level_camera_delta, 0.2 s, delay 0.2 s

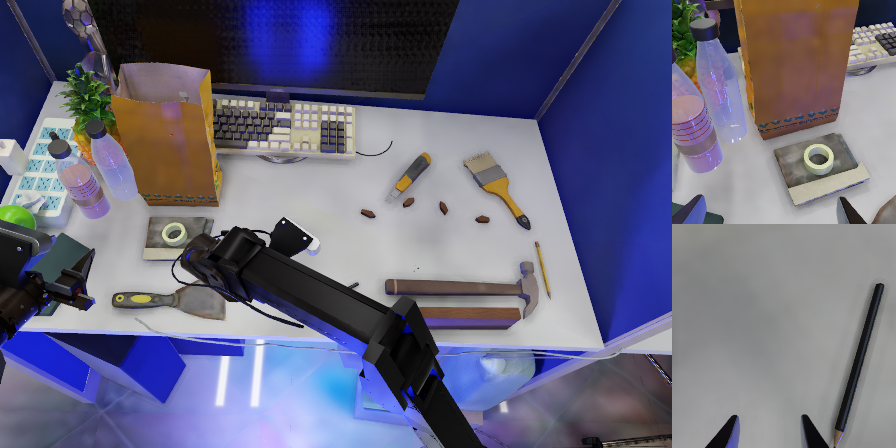R -7 770 344, 37 82 43, 78 -3 -62, 30. L -326 645 314, 27 34 90, 96 0 -28, 62. Camera 846, 9 86 51, 99 -10 0

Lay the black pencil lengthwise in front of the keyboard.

R556515475515540488499 L500500500500500500499
